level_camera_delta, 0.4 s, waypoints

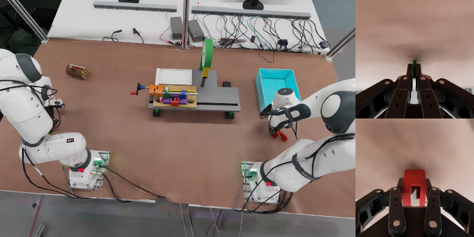R 638 1076 385, 27 91 -30, 74 0 67, 39. L -829 1093 400, -12 71 -70, 99 0 -17, 6. Camera 1113, 1 91 41, 100 -1 0

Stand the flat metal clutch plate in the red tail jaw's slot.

R496461500500499500461 L501500500500500500495
